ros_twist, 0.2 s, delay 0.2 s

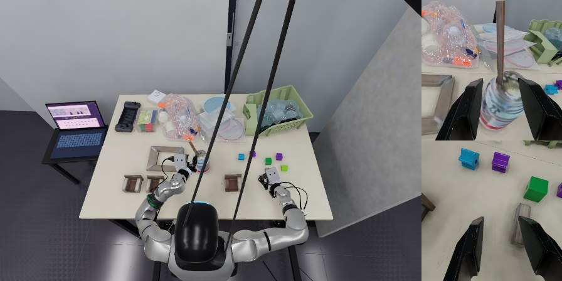R 345 -286 52, 81 26 -53, 35 -93 8, 39. L 382 61 175, 93 -25 -28, -18 -95 25, 37. Camera -97 -40 1034, 55 1 -84, 0 -100 -1

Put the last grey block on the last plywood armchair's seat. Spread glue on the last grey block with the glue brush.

right_twist: {linear: {x: 0.002, y: -0.031, z: -0.007}, angular: {x: 0.10, y: -0.08, z: -0.28}}
right_gripper: {position: 0.040}
left_twist: {linear: {x: 0.000, y: 0.001, z: -0.001}, angular: {x: 0.02, y: 0.01, z: 0.03}}
left_gripper: {position: 0.038}
